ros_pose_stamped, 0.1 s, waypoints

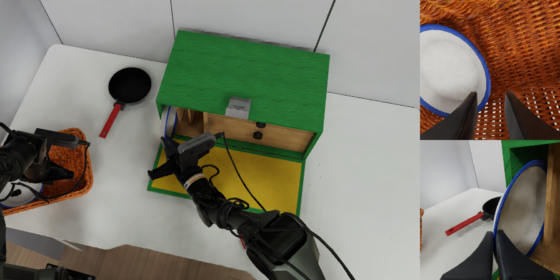R 382 141 131, 71 69 -13, 67 -72 -17, 3. L 236 431 92, -2 26 -97, 9 -96 -26, 26. Camera 12 -48 990, 42 8 -91, 20 -98 0
right_pose: {position: {x: 0.3822, y: 0.1406, z: 0.1311}, orientation: {x: -0.719, y: -0.223, z: -0.587, w: 0.299}}
right_gripper: {position: 0.0032}
left_pose: {position: {x: 0.2355, y: 0.4311, z: 0.0917}, orientation: {x: -0.990, y: -0.047, z: 0.006, w: 0.131}}
left_gripper: {position: 0.0258}

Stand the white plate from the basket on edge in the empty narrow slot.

right_pose: {position: {x: 0.3967, y: 0.1394, z: 0.1291}, orientation: {x: -0.724, y: -0.231, z: -0.578, w: 0.296}}
right_gripper: {position: 0.0000}
left_pose: {position: {x: 0.2352, y: 0.4308, z: 0.0915}, orientation: {x: -0.990, y: -0.046, z: 0.008, w: 0.131}}
left_gripper: {position: 0.0272}
